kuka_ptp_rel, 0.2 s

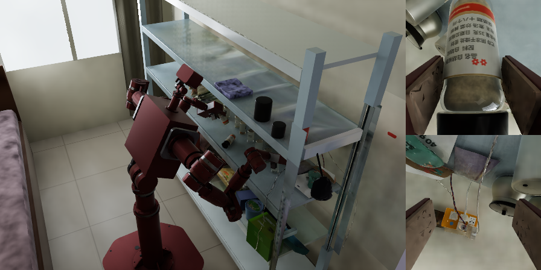R joints 158 -93 -72 -122 9 106 142, 632 -327 125, 83 12 -54, -30 92 -26, 58. L joints -10 76 -9 -124 -22 112 45, 606 212 110, 80 0 -61, -44 69 -57, 39. Base. Camera -418 -1362 1245, 41 72 -56, 87 -49 0

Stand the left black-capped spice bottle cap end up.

R: GRIP(57.9)
L: PTP_REL {A1 -2.19, A2 -3.21, A3 1.96, A4 0.00, A5 -2.95, A6 -3.84, A7 19.76}
L: GRIP(27.1)
